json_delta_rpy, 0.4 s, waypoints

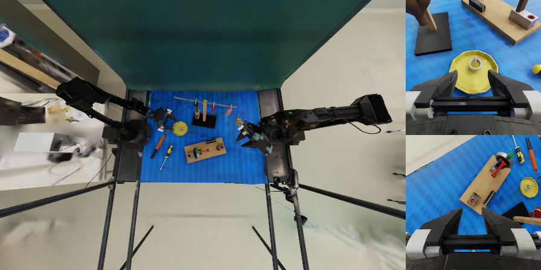R -81 -182 236, -34 51 -79, 61 76 23, 34. L 61 198 51, -30 -81 -51, -94 35 -1, 49. Camera -158 7 802, 20 0 -98, 1 -100 0

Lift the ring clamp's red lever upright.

{"right": {"position": {"x": -6.9, "y": 92.2, "z": -46.8}, "rotation": {"roll": -8.0, "pitch": 4.8, "yaw": -25.9}}, "left": {"position": {"x": -0.1, "y": 0.0, "z": 0.0}, "grip": 0.81}}
